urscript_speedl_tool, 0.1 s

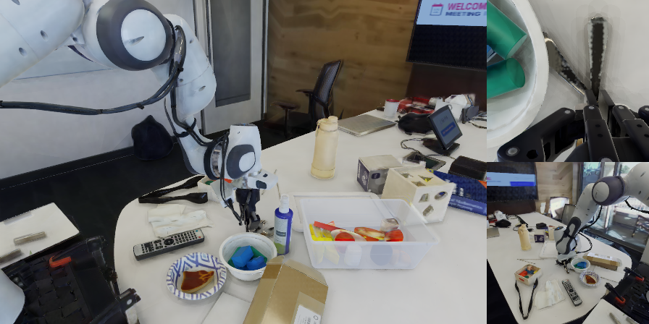R 20 616 741, 5 99 -14, -31 15 94, 9. Camera 636, 0 45 90, 100 0 0

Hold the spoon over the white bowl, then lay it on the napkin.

speedl(in_tool([0.000, 0.000, 0.000, 0.00, 0.00, 0.00]), a=5)
rq_move(255)
